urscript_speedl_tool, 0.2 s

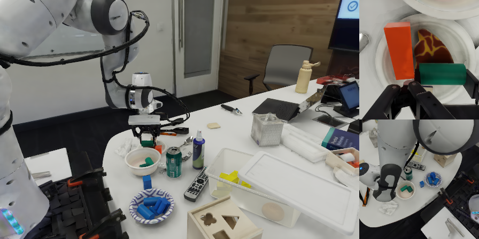R -161 583 950, 2 100 -1, -100 2 -1, 60. Camera 628, 0 44 90, 100 1 0

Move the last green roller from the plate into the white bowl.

speedl(in_tool([0.017, 0.000, -0.154, -0.02, 0.00, 0.40]), a=5)
rq_move(197)
